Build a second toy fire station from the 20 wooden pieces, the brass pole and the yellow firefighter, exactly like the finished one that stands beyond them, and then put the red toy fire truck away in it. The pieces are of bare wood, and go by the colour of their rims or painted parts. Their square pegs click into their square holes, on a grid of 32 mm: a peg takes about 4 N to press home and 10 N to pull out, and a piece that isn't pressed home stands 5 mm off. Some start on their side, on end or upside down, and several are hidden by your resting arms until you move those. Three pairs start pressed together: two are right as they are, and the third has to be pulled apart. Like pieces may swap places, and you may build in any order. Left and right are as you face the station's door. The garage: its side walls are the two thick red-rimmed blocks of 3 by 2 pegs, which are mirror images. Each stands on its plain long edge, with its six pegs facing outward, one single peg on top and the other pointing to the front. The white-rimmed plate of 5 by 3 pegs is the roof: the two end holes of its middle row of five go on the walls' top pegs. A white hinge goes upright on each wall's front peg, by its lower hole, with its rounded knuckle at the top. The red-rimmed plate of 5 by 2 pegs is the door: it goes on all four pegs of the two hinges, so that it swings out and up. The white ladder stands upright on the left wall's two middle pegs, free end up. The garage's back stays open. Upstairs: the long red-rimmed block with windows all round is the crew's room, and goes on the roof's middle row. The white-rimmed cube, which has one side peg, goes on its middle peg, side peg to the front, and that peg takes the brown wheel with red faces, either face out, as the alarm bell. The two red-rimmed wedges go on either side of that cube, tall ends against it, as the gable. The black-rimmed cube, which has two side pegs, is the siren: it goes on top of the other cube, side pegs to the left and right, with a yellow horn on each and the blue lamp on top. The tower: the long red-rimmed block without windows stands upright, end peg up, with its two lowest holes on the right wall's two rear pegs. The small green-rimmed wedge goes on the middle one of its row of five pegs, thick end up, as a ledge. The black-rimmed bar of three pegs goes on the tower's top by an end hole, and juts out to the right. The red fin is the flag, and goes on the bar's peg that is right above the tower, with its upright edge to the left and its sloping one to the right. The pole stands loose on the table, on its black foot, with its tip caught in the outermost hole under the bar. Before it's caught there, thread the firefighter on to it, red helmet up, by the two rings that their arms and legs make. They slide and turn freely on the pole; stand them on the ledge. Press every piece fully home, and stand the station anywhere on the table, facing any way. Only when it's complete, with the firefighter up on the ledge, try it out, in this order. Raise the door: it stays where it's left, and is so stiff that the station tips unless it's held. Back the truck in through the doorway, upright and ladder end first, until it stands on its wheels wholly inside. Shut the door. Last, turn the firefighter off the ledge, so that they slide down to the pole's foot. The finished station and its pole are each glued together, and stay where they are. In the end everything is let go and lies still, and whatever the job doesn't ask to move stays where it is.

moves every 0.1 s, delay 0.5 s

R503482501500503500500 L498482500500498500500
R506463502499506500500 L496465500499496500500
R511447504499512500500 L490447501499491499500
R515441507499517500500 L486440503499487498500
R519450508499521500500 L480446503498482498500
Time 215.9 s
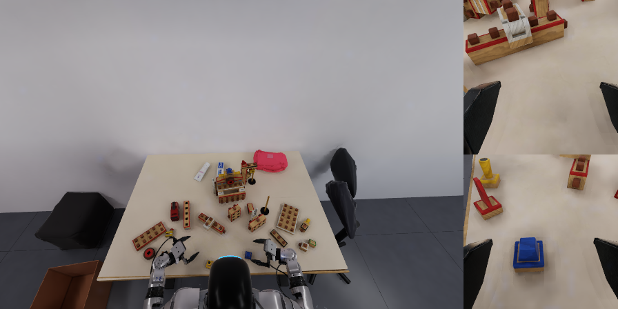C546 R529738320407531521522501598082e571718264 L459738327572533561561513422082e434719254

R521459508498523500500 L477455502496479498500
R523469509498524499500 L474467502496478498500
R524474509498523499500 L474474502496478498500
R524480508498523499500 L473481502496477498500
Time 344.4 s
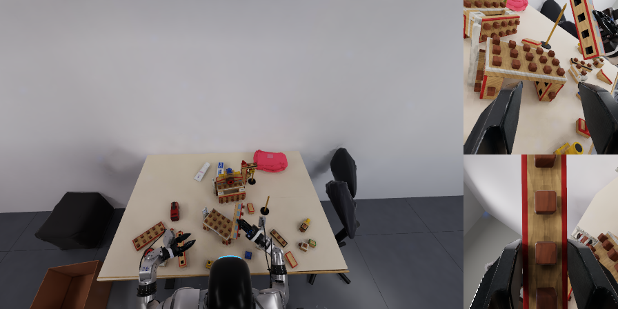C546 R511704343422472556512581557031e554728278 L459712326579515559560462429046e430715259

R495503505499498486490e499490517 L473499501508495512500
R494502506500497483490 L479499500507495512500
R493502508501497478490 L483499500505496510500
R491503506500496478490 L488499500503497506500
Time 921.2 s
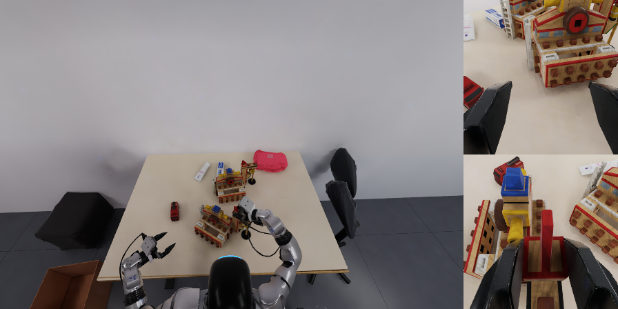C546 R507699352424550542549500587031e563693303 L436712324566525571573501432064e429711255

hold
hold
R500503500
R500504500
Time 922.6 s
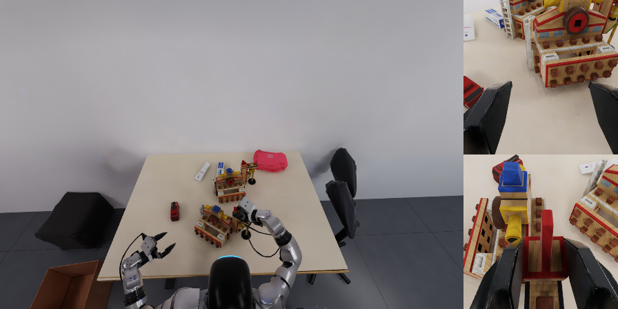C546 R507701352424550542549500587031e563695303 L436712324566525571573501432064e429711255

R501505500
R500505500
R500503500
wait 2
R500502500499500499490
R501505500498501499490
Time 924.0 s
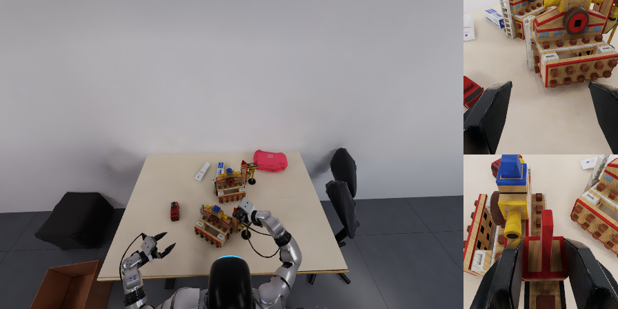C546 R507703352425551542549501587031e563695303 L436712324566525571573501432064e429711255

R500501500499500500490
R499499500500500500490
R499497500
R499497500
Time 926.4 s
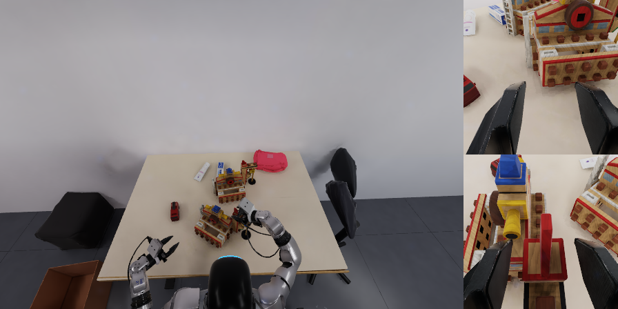C546 R507703352425551542549500587050e563695303 L441718324561524576578499437035e433716251

R513492491 L528529505500495501500
R512493492 L525525506500496501500
R508481499498500501500 L523520510
R506471505496500503500 L520516515500498501500
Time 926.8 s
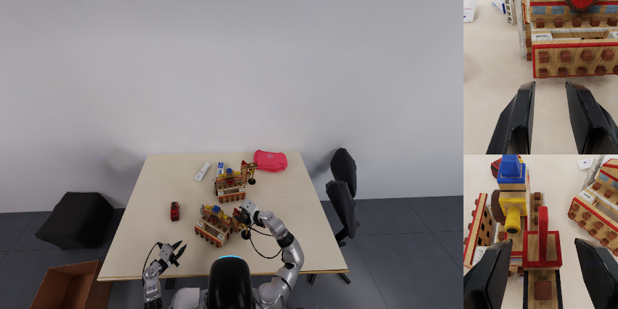C546 R510701351425551543550500587050e565694301 L449729324554524581583499444025e441722247

R506477506496501502500 L516511511
R494492512492501499500 L510507504
R481498519490501497500 L506503500
R472497524488500496500 L505502500
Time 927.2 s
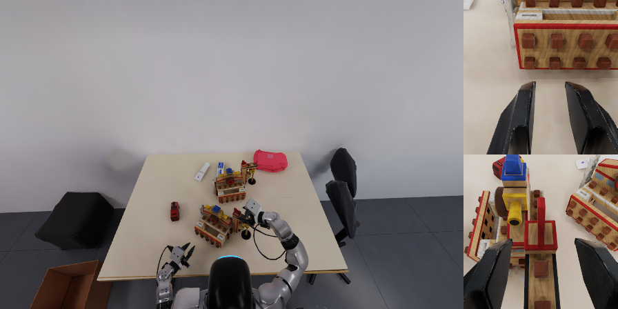C546 R514698349425551543549500587050e567692300 L456737326548524584587500450024e448726245

R488505519490503496500 L506501500
R486510513490503491500 L506502500
R476512508490500487500 L506501500
R474510506491499487500 L505501500
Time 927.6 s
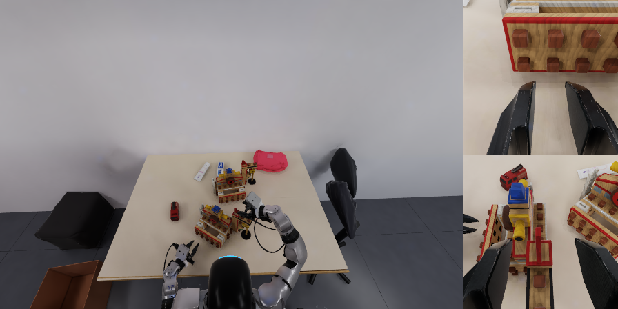C546 R511689351423550539547505588050e564685303 L460740329546525585588501452024e450728247

R482515504492502484500 L505501500
R483516501494502480500 L505501500
R489512500496502485500 L505500500
R499516501498504484500 L505500500
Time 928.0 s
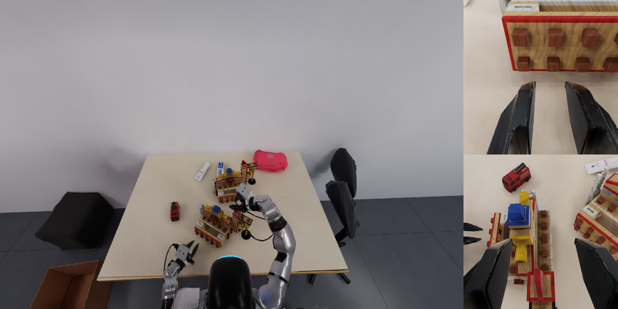C546 R502688356426559531546512588050e552677309 L460740329546525585588501452024e450728247

R500517500499503485500 L505500500
R496515498500502485500 L504500500
R499514501500502489500 L504500500
R503512504501503493500 L504500500
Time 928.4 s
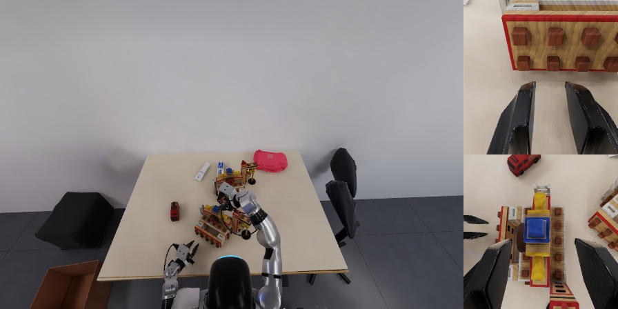C546 R491691355437574523545510589050e537669311 L460741329546525585588501452024e450728248

R503511504501503495500 L504500500
R502510503501502496500 L504500500
R500510502500501497500 L504500500
R501509503501501497500 L504500500
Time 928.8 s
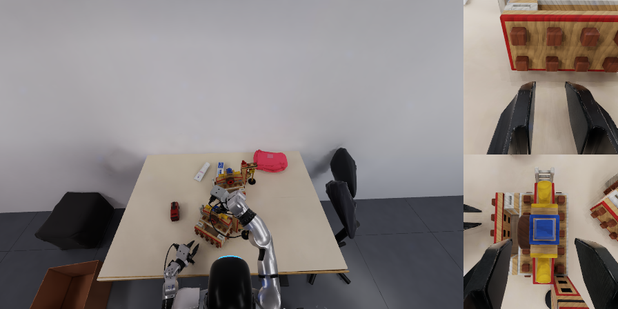C546 R488695353448583523547505588050e529667310 L460741329546525585588501452024e450728248

R501509503501501497500e499499499 L503500500
R502507503501501497500e500498499
R501505500
R503502503
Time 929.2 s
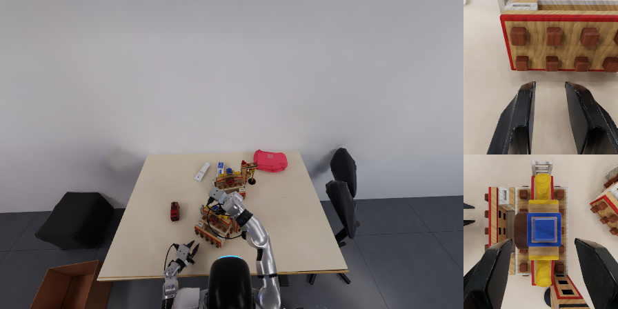C546 R487699354454586523548502588050e527669310 L460741329546525585588501452024e450728248

R502500502
R503500502
R502500501
R502500501
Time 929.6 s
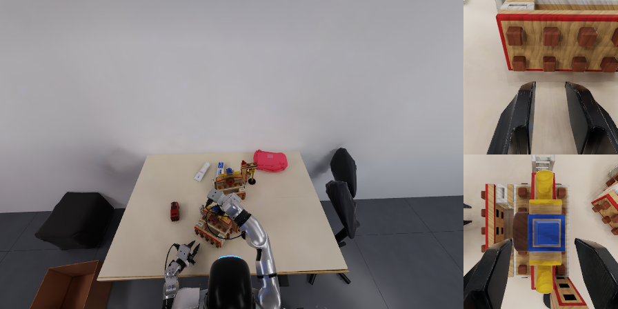C546 R486702354456587524548501588050e526669310 L461741329547525585588501452024e451728248

R503500502
R503500502
R503500502
R503500502
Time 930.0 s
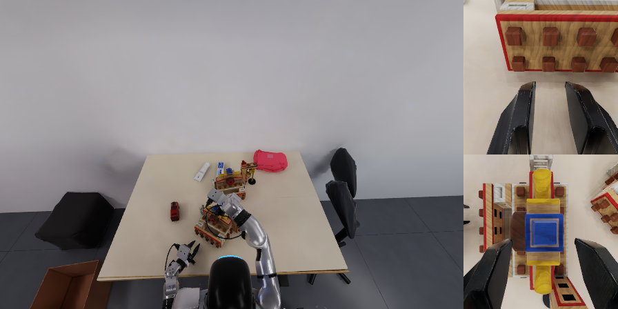C546 R487702354456587524548500587050e526669310 L461741329547525585588501452024e451728248

R503500502
R503500502
R502500501
R502500501
R499506503
R496512504
R496512504
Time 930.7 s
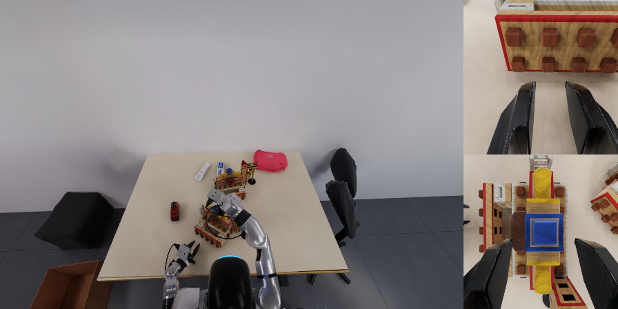C546 R487702354457587524549500587050e526669310 L461741329547525585588501452024e451728248

R497511504
R497510504
R497510504
R498507503
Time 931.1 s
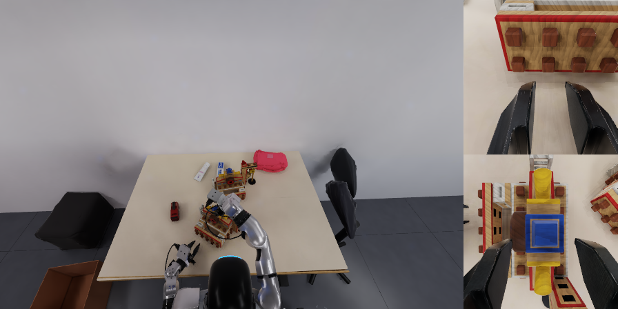C546 R486703354457587524548500588050e526669310 L461741329547525585588501452024e451728248

R500506504
R499507504
R499508504
R501507504
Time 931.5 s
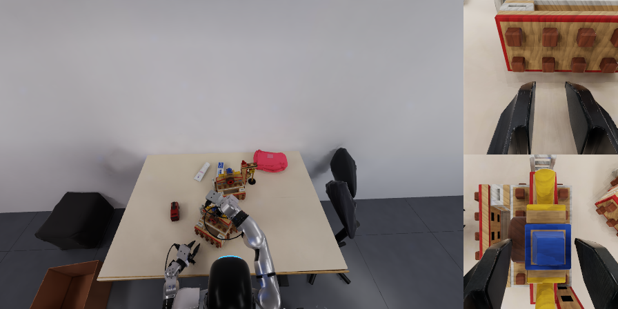C546 R484707355457587524548500588050e524671310 L461741329547525585588501452024e451728248

R502507504
R502504503
R502503503
R503501503
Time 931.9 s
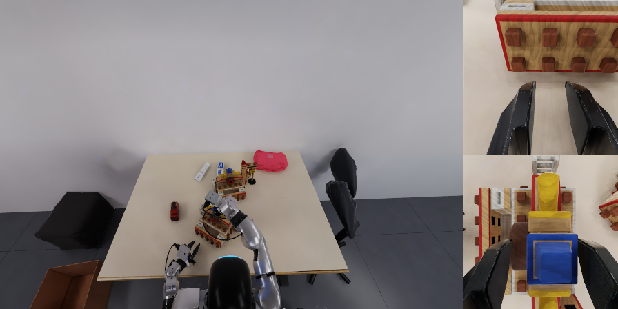C546 R483709355456587523548501588050e523673310 L461741329547525585588501452024e451728248

R503501503
R503501502
R503501502
R503501502
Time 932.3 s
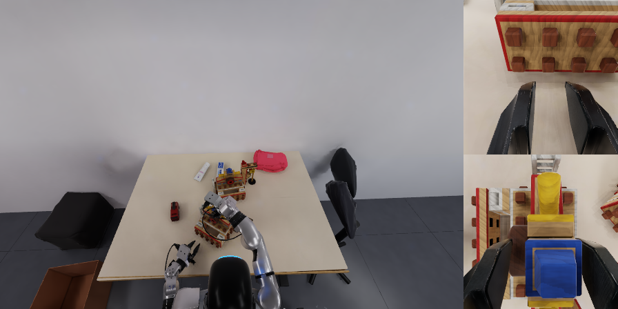C546 R482711356456587523548501588050e522674310 L461741329547525585588501452024e451728248

R503501502
R503501502
R503501502
R503501502
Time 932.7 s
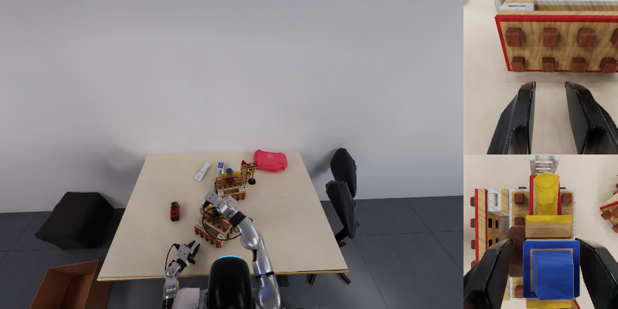C546 R482711356456587524549501587050e522674310 L461741329547525585588501452024e451728248

R503501502
R503501502
R504502502
R505502503
R505502502
R505501503
R504501503500501500460
R504502502500501500460
R503501502501501499463
R502502501500500499469
R503502501500501499469
R503502501500501499469
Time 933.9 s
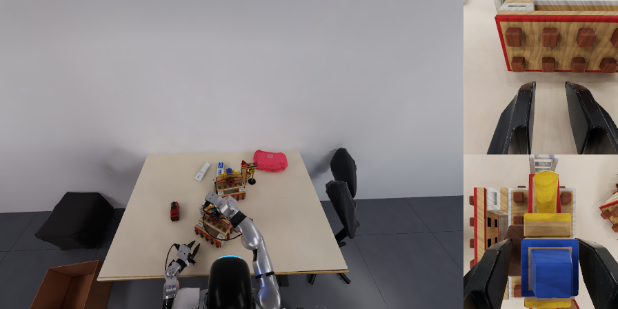C546 R483711356456587524548501588044e522674311 L461741329547525585588501452024e451728248

R503502501
R503502501
R503502501
R503502501
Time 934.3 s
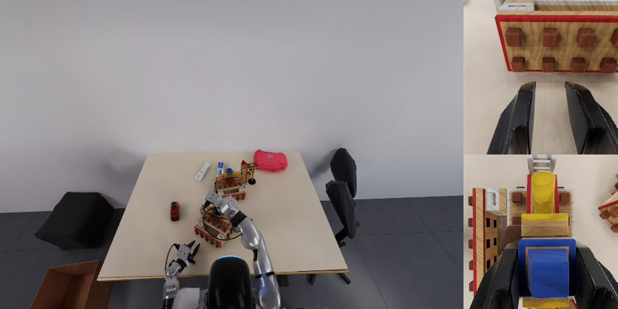C546 R483711356456586524548501587031e522674311 L461741329547525585588501452024e451728248

R503502501
R503502501
R503502501
R503502501
R503502501
R503502501
R503502501
R503502501
R503502501
R503502501 L504502507
R503502501 L507504512
R503502501 L505506511
R503502501 L504507508
R503501501 L504507508
R502501501 L505506509498500500500
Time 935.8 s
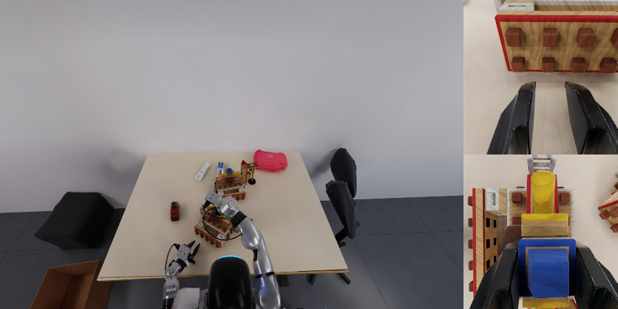C546 R483711356456586524548500587031e522674311 L461741330547524585587501451024e451728248

R502501501 L503506506
R502501501 L503505505
R502502500 L503505505
R502501500 L503504506
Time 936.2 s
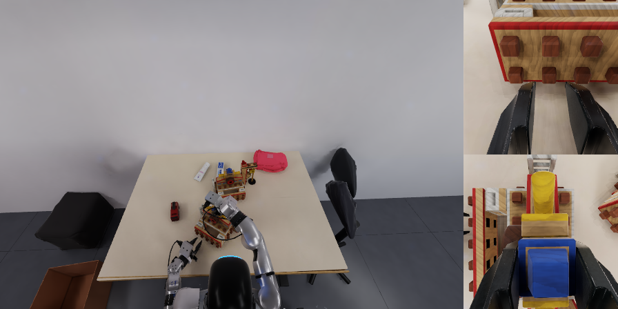C546 R483711357456586524548501587031e522674311 L463741333547524585587501451024e451729251

R502501500 L503505505
R502501501 L503504505
R502501501 L502503503
R502501501 L501502502
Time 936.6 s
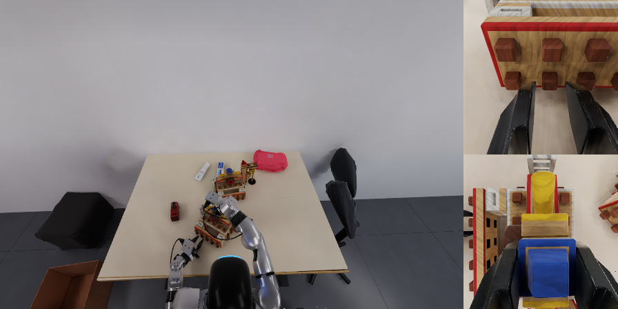C546 R483711357455586524548501588031e522674311 L465742336547525585587501451024e451730254

R502501500 L500502500
R502501500
R502502500
R502501501
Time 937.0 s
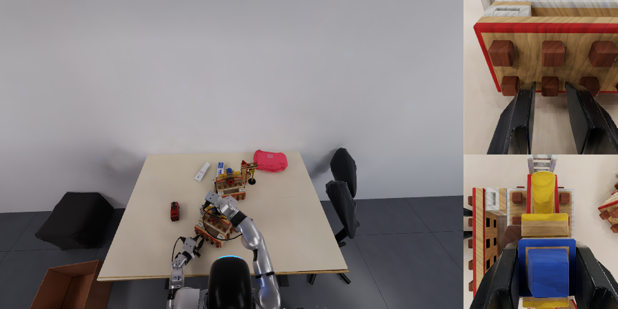C546 R483711356456586524548500588031e522674311 L466743338547525585587501451024e452731255

R502501501
R502501501
R502501500
R502501500
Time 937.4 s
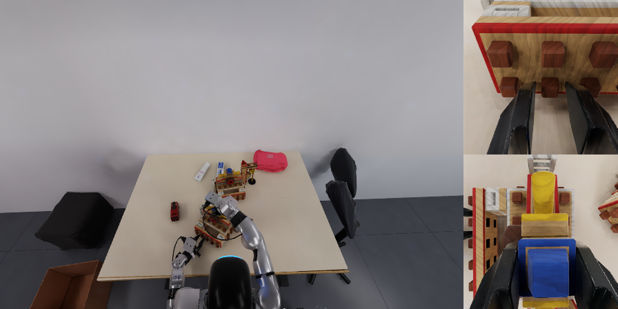C546 R483711356456586524548500588031e522674311 L466743338547525585587501451024e452731256

R502501500
R502501501
R502501501
R502501500 L500500500499500500476
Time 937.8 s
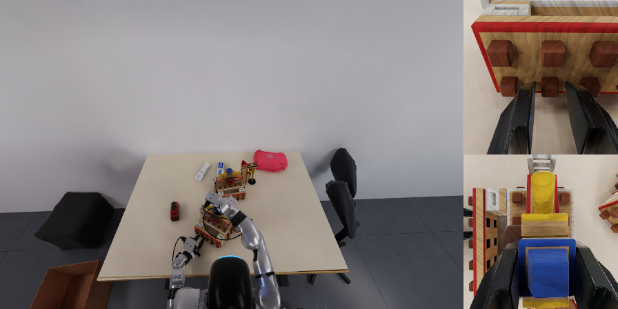C546 R483711357455586524548501588031e522674311 L466743338547525584587500451024e452731256

R502501500 L500500500500500500476
R502502500 L500500500500500500487
R502501501 L500500500500500500487
R502501501 L500500500500500500487
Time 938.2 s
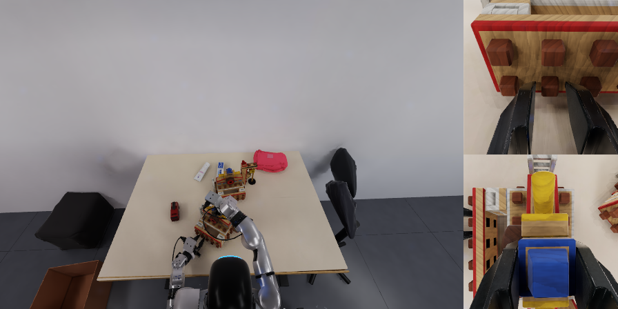C546 R483711357455586524548501588031e522674311 L466744338547525584587500451024e452731256

R505506500498502499490 L499494499
R507511500498502497490 L497488497500501501490
R508516499497503496490 L497480496502501501490
R510520499495504496490 L496473497504501501490
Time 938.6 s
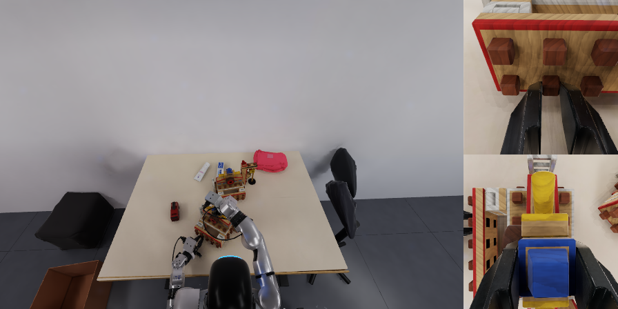C546 R483711356456586524548500588031e523674311 L466744338547526585587500452014e452731256

R509519499495504496490 L497471498505501501490
R508518498495503496490 L499472499505501501490
R507519497496502496490 L501472500505502501490
R506519496496502496490 L501472501505502501490
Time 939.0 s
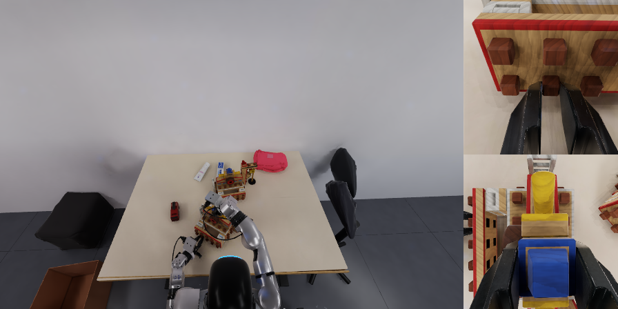C546 R483711356455586524548501588031e523674311 L465743337547528584587500452014e451731255

R505518495495502497490 L502471502505502501490
R506518495495503497490 L503469503505502501490
R505519495495502497490 L504469504506502501490
R505518494494502497490 L505469505506503501490
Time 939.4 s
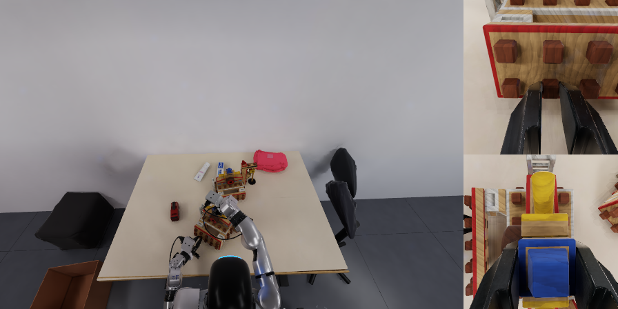C546 R483711357455586524549502587031e522674311 L464739335546531583587500451014e449730255

R505519494494502497490 L506469505506503501490
R504519493494502497490 L506469506506503502490
R503519492494501497490 L507469506507503502490
R503519492493501497490 L507469507506503501490
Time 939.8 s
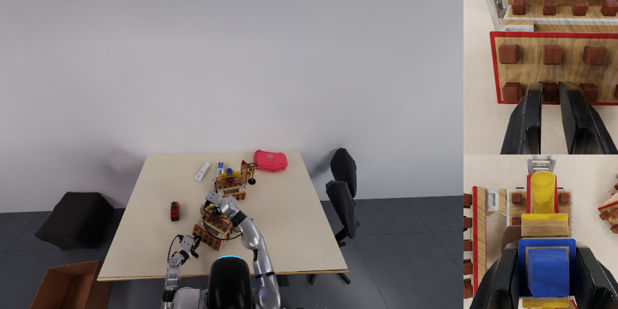C546 R483711357455586524548501588031e523674311 L464736335546535582587500451014e447729256

R503519492493501497490 L508471508506503501490
R503518492493501497490 L508472508505503501490
R502518492494501497490 L502489504497500502500
R502518492494501498490 L500492503496499502500
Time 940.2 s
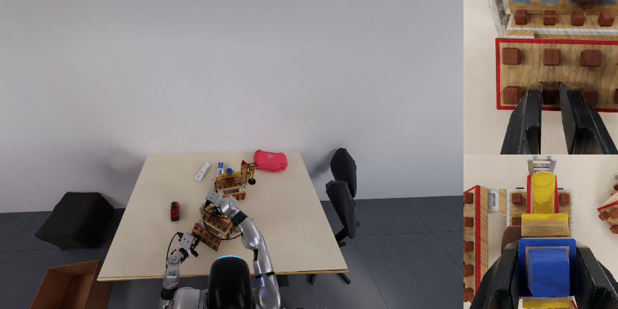C546 R483711357455586524549501587031e523674311 L464732335544540580588500452014e444728260

R502518491493501498490 L501493504496499501500
R501518490493500498490 L501494504496499501500e493492516
R502518492493501498490 L500497503497499501500e493493510
R502518491493501498490
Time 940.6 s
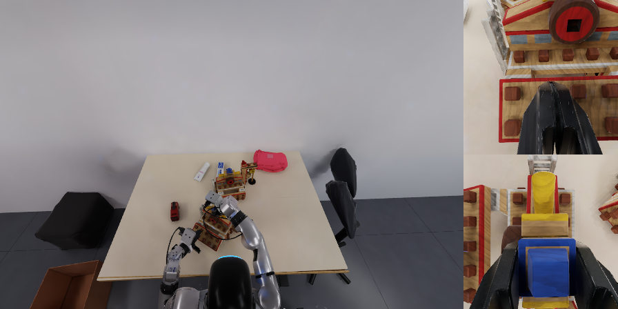C546 R483711357454586524548502588031e523674311 L466722338546536581586505449000e443727268

R502515493494501498490 L497507497496499500500
R502513494496500498490 L494511495494499501500
R502511495496501498490 L493514494493498501500
R502509496497501498490 L494512495494499501500
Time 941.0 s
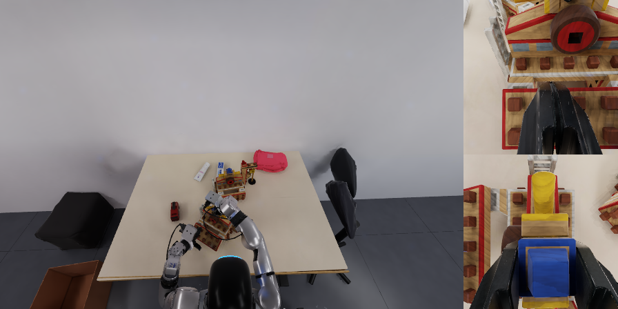C546 R483711357455586524548501588031e523674311 L467720339545539580586504450000e442726274

R502509497497501498490 L495510495495499501500
R501507497497501499490 L496508496496499501500
R502507497497501499490 L497505497e491494494
R501505498498500499490 L498503499e490493495
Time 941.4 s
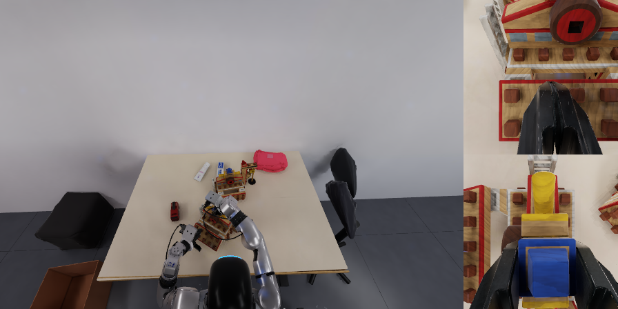C546 R483711357455586524548501588031e523674311 L467722338544545578586502450000e440725273

R501502499499500499490
R502500500501500499490 L501498501
hold
R503501501 L498499501
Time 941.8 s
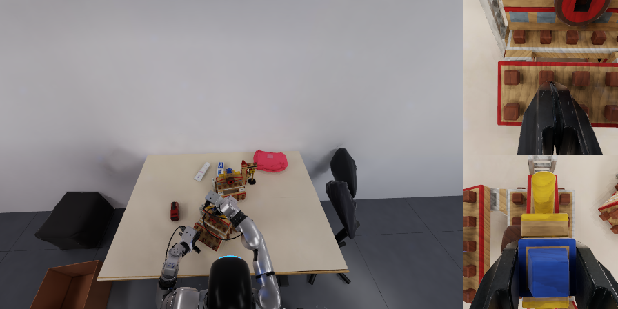C546 R483711357455586524548501587031e523674311 L465726336542550576587501451000e440725272

R502501501 L498499501e494495499
R502501501 L498499501e494495499
R502501500
R502501500
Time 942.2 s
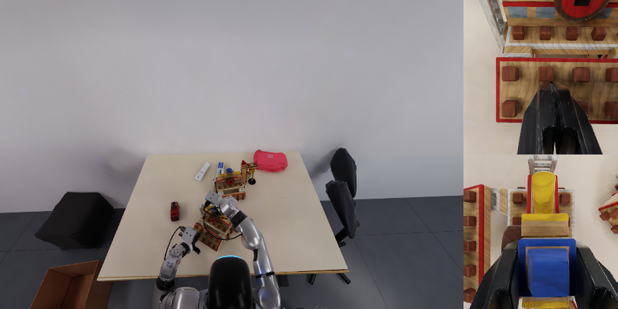C546 R483711357455586524548501588031e523674311 L465727336542550576587500451000e438723270

R502501500
R502501501
R502501501
R502501500
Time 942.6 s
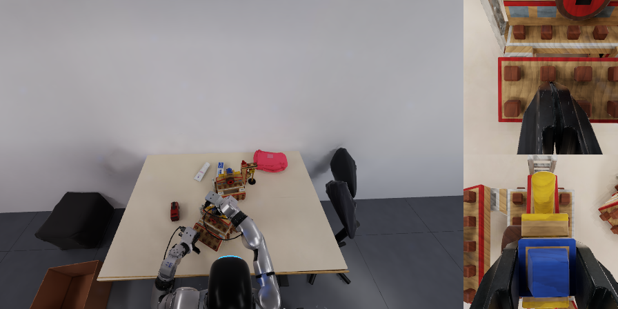C546 R483711357455586524548501588031e523674311 L465727336542550576587501451000e437722270

R502501500
R502501500
R502501501
R502501501
